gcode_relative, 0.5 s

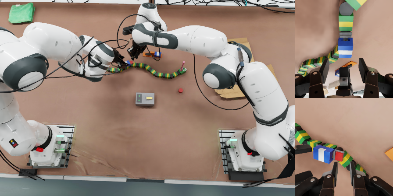R 504 85 70, -22 25 -94, 57 -75 -33, 26. L 468 144 83, 25 -45 -86, 87 50 -1, 56. Camera -142 -15 1094, 35 1 -94, 2 -100 -1

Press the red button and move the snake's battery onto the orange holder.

T1 G91 G1 X0.0 Y0.4 Z-0.2 A0.0 B0.0 C0.0 S25.7
T2 G91 G1 X0.0 Y0.0 Z0.0 A0.0 B0.0 C0.0 S55.7
